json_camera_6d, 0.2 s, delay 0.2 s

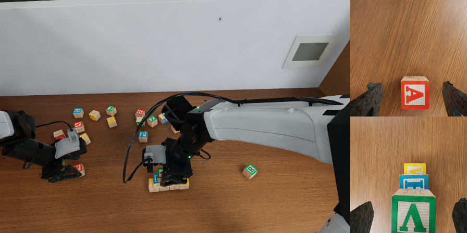R -32 158 520, -47 67 57, -8 -68 73, 65. L -315 158 593, 42 48 77, 40 66 -63, 65. Camera 569, 1 -72 -70
{"right": {"position": [-0.032, 0.158, 0.520], "rotation": [-0.877, -0.301, -0.374, -0.079, -0.678, 0.731], "gripper": 0.065}, "left": {"position": [-0.315, 0.158, 0.593], "rotation": [0.813, -0.576, -0.084, 0.404, 0.663, -0.630], "gripper": 0.065}}

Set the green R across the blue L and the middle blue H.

{"right": {"position": [0.007, 0.116, 0.493], "rotation": [-0.869, -0.358, -0.341, 0.013, -0.706, 0.708], "gripper": 0.066}, "left": {"position": [-0.314, 0.173, 0.601], "rotation": [0.804, -0.591, -0.068, 0.405, 0.628, -0.664], "gripper": 0.066}}
